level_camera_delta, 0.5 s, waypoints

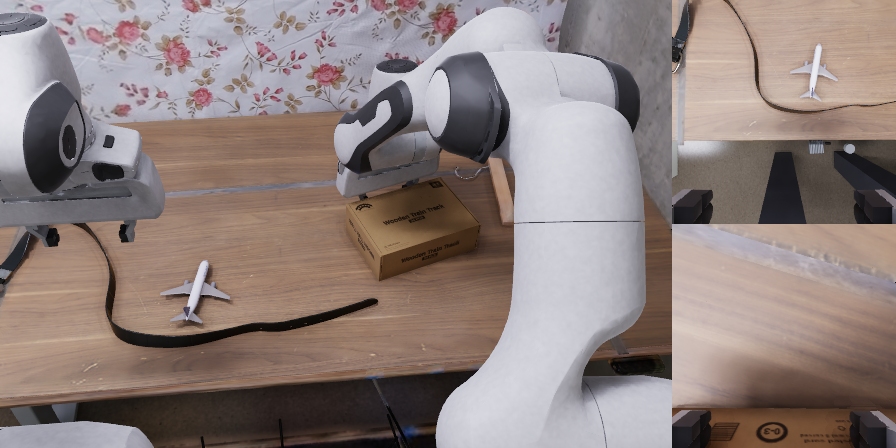R 101 826 948, 0 100 0, 92 1 40, 77. L -304 562 569, 0 100 2, 100 0 9, 78. Camera 875, 0 69 72, 100 0 0

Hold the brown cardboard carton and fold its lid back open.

R498463504500500500501 L536518538502497500500
